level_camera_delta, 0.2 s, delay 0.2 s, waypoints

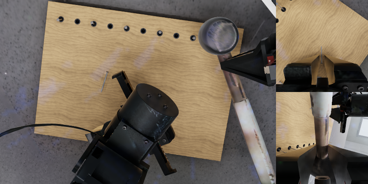R 108 588 -41, -86 48 -16, -46 -88 -15, 20. L 6 666 -120, 28 95 13, 44 -1 -90, 9. Camera 708, -4 99 -14, 100 5 0

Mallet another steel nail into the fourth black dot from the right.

R500500500500500500480 L501506502500498499491
